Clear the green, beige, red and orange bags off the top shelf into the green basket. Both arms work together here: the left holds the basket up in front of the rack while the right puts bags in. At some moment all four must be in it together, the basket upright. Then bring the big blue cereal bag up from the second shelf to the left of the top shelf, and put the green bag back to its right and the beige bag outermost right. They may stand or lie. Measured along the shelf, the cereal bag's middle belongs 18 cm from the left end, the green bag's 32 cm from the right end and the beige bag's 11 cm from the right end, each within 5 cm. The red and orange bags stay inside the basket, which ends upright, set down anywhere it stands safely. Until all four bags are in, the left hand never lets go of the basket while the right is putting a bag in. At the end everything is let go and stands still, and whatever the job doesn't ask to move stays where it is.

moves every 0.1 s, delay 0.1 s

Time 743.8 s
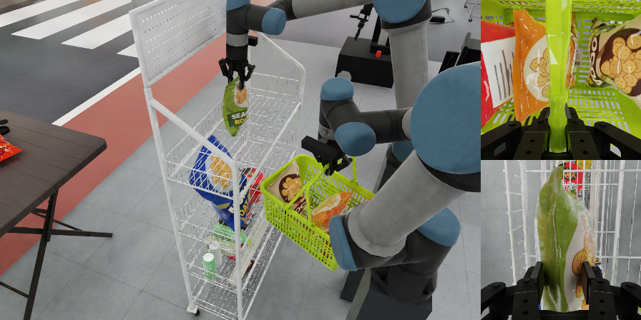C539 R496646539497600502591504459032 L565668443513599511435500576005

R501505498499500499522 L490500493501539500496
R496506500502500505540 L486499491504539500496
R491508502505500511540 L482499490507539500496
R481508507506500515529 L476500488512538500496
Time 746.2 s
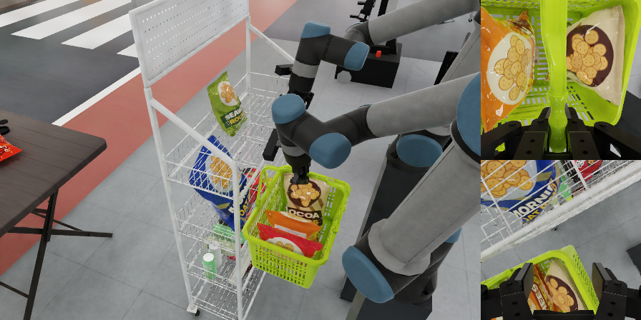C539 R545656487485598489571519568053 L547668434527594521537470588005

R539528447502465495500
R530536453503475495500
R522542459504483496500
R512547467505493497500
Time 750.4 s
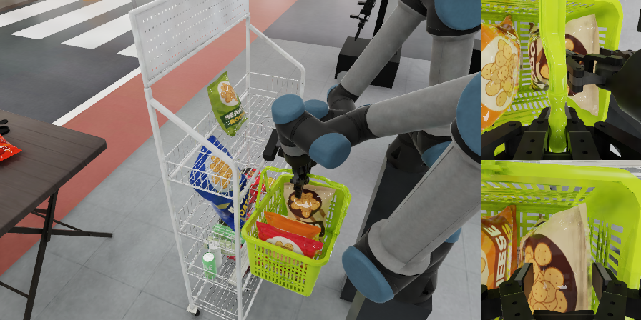C539 R551698454495599489540512591053 L547668434527594521537470588005

R505511507497500501500
R503505503
R501501500500500500460
R501501500500500500460
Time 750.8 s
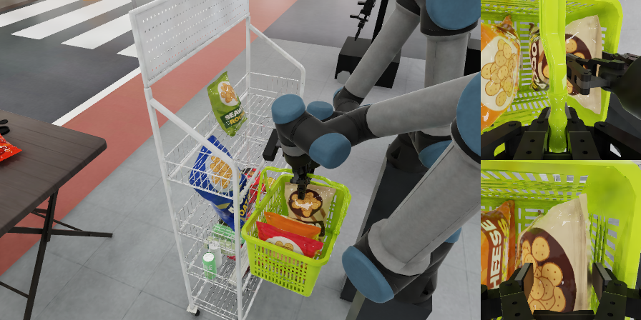C539 R552701455493599485540516590052 L547668434527594521537470588005

R501501500500500500460
R501501500500500499463
R501501500500500499464
R501501500500500500464
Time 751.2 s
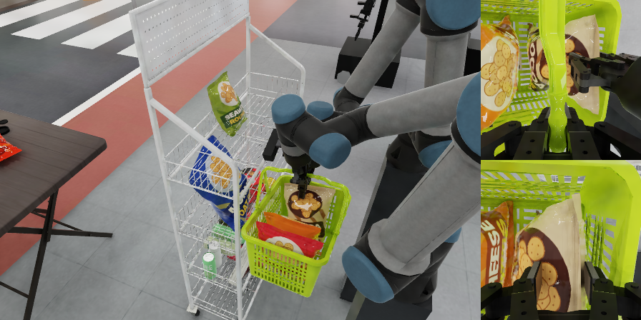C539 R552701455494599485540516590037 L547668434527594521537470588005

hold
hold
hold
hold
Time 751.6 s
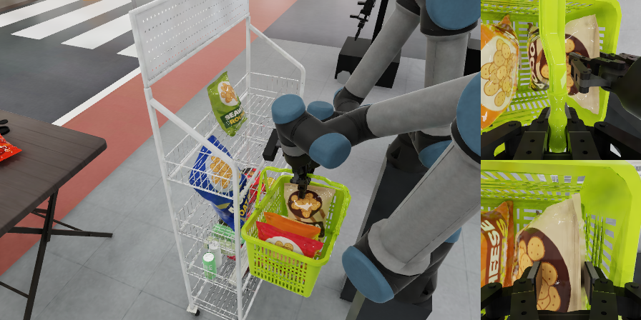C539 R552701455493599485540516590037 L547668434527594521537470588005

R502486502
R503471504
R504452509498500500490
R504444513497499501469
R504433517496499502474
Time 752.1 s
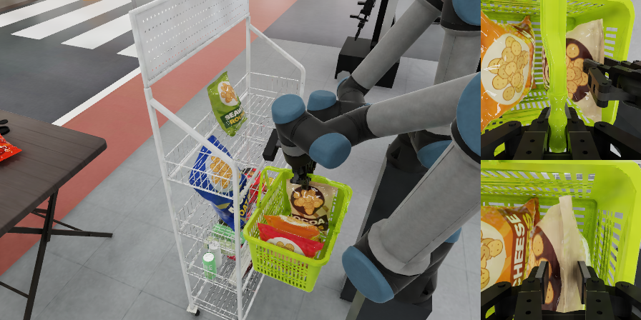C539 R554690457494599484540517590021 L547668434527594521537470588005

R503429519497499503484
R501425518498499502494
R499425517
R498429515
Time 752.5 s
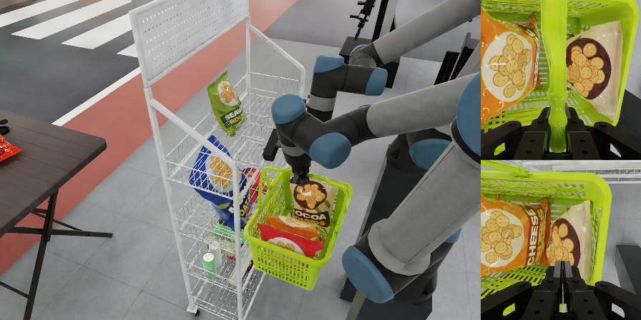C539 R556662464493598480538521590001 L547668434527594521537470588005

R498434514
R498449511
R498459508
R498479505
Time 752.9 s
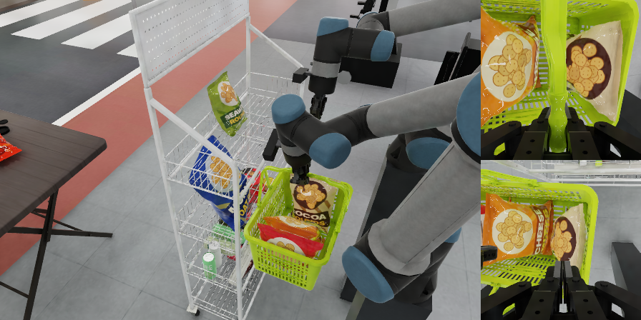C539 R556644468493598480538521590001 L547668434527594521537470588005

R498489502
R499498501
R499498500
R499498500
R499498500
R499498500
R499498500
R499498500
R499498500
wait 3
R503514496502501500540
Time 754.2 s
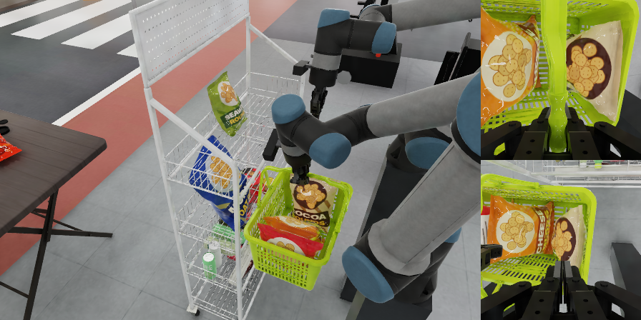C539 R556640469492598480538521590001 L547668434527594521537470588005

R506529492504502499540
R510546488506502497540
R511551486507502496538
R513554485507502496526
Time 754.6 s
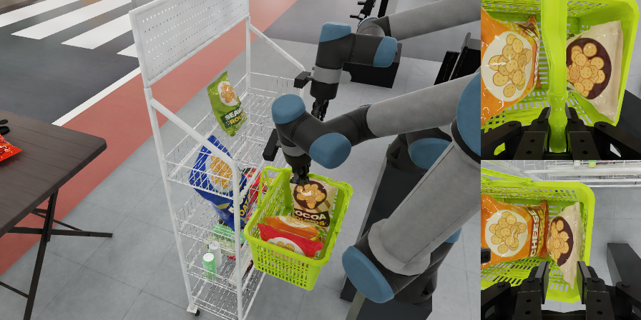C539 R558651466493599486540516590032 L547668434527594521537470588005

R513553485507503496514
R511544489506502497500
R509535491505502497500
R506519495
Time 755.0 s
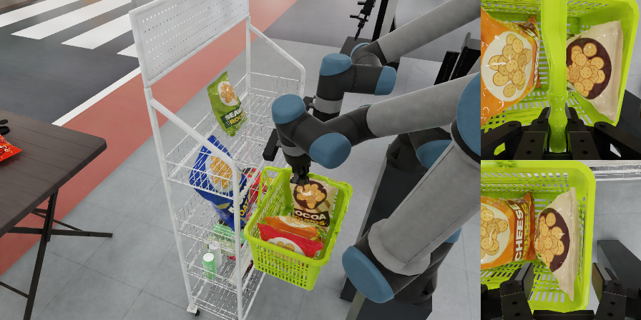C539 R561669461497600495543506590053 L547668434527594521537470588005

R505510497
R503503499
R503503499
R502502499
R502502500
R501502500
R501501500
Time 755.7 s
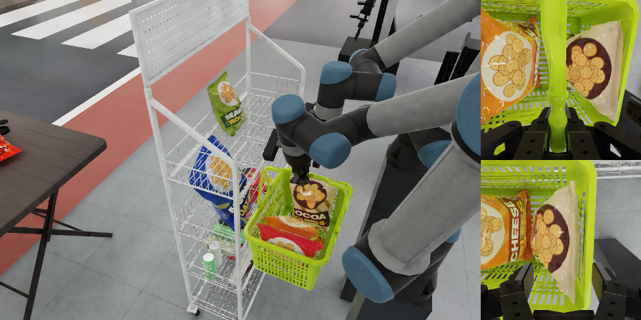C539 R562671460498600495544505590053 L547668434527594521537470588005

hold
R502501500
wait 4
R509513494501499498500
R518524489502499496500
R525535484504500494500
R526536483504500494500
R520534487503500496500
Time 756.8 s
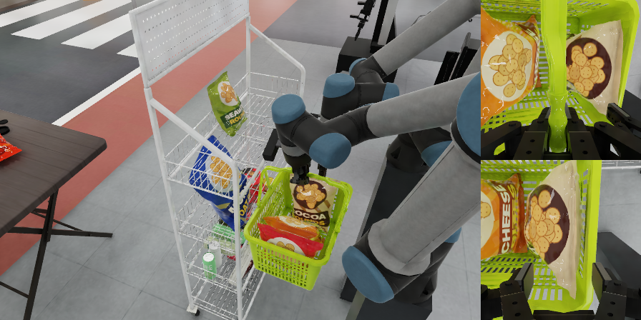C539 R568679456503600499544500590053 L547668434527594521537470588005

R513531492502500497500
R505526497
R503524499
R501514500
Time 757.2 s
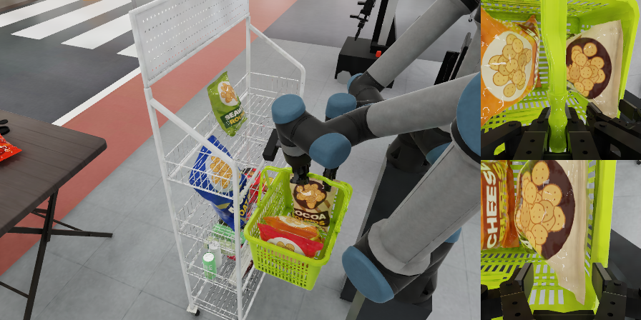C539 R572690453506600501544496590053 L547668434527594521537470588005

R501507500
R494502493496500501500
R486503487493500503500
R476505489491500504500
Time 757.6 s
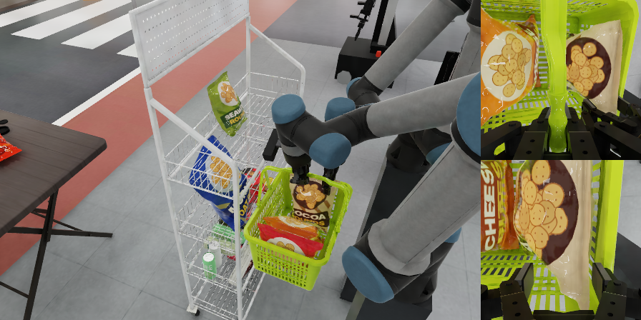C539 R571693452505600499544499590053 L547668434527594521537470588005

R471506497491501503500
R469509505491501503500
R469510508491501503500
R481516509492500503500
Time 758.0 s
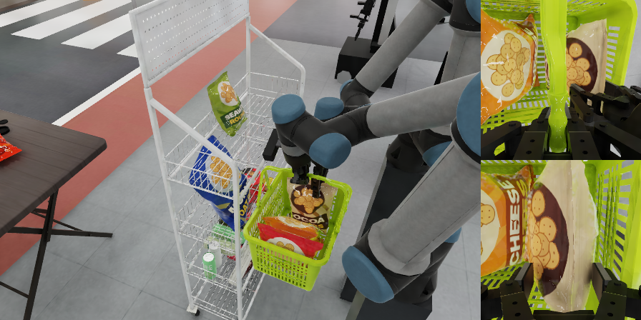C539 R562695451501599487544511589053 L547668434527594521537470588005

R492519510493500503500
R500515506496500502500
R500507503
hold
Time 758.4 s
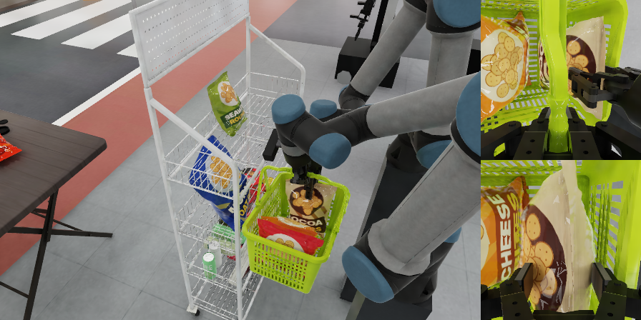C539 R559700454498598480543519588053 L547668434527594521537469588005

hold
hold
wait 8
R499499498500500500521
R498499496500500500521
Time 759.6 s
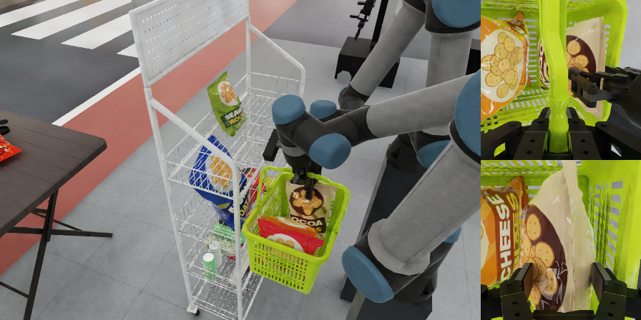C539 R559701454498598480544519588054 L547668434527594521537470588005

R496498494500500500520
R496498494500500500508
R497499496 L499499499
R498499497 L499499499
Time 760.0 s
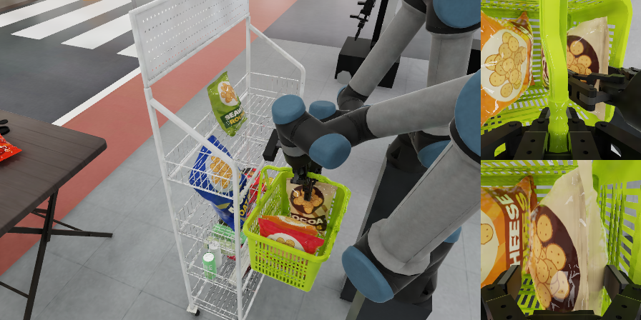C539 R558700452498598480544519588074 L547668434527594521537469588005

R499499498
R499499499
R498499499
R498499499
R499499499
R499499499
R499499499
R499499499
R499499499
R499499499
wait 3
R496497493
R492495486
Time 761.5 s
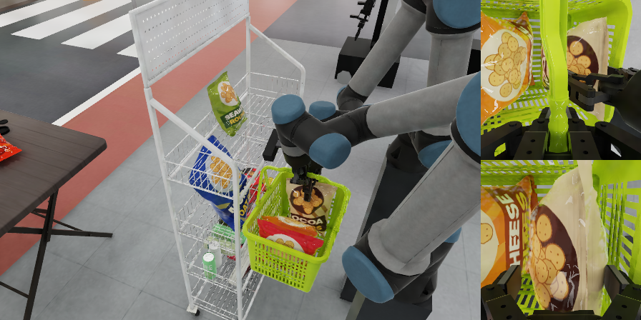C539 R558700452498598480544519588074 L547668434527594521537470588005

R490494481
R491495482
R495498489
R498500495
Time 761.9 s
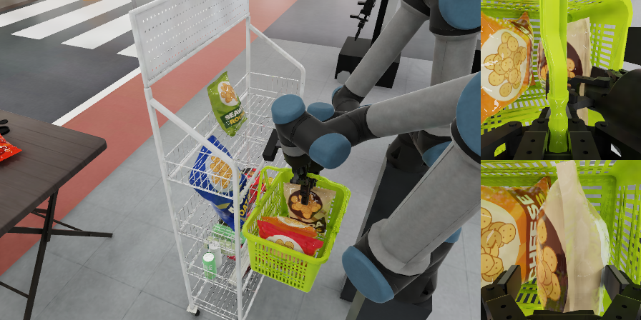C539 R554698445498598480544519588074 L547668434527594521537470588005

R502504502
R503506504501500499500
R504508506502500498500
R505509506503500498500
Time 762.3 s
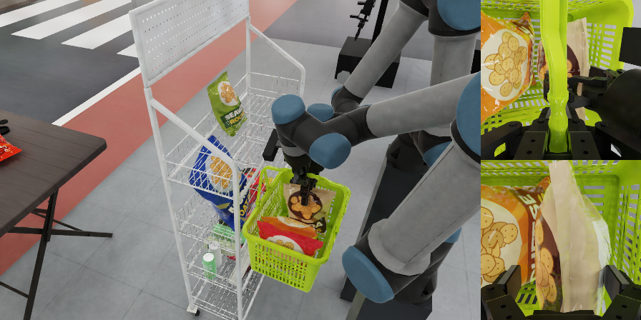C539 R555699446498598481544518588074 L547668434527594521537470588005

R503506504
R502503502
hold
hold
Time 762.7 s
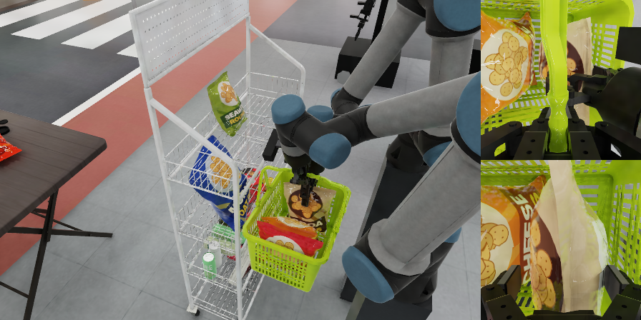C539 R556701447499599483544516588074 L547668434527594521537470588005

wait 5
R501501500500500500460
R501501500500500500460
R500501500500500500460
R500501500500500500460
